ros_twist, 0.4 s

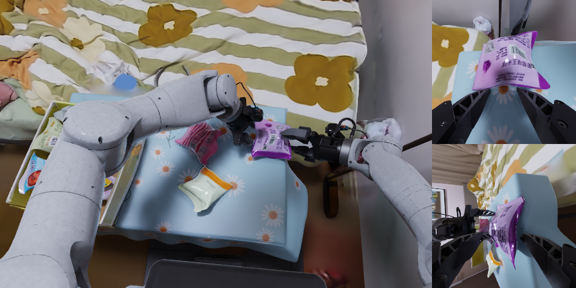R 426 -169 47, 30 84 -46, -15 -43 -89, 79. L 457 -64 20, -3 -47 -88, -100 6 0, 51. Camera 91 15 881, 35 3 -94, 9 -100 0

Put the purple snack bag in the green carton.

right_twist: {linear: {x: 0.003, y: -0.001, z: 0.002}, angular: {x: 0.00, y: -0.01, z: -0.01}}
right_gripper: {position: 0.079}
left_twist: {linear: {x: 0.001, y: 0.001, z: -0.001}, angular: {x: 0.00, y: 0.00, z: 0.00}}
left_gripper: {position: 0.050}
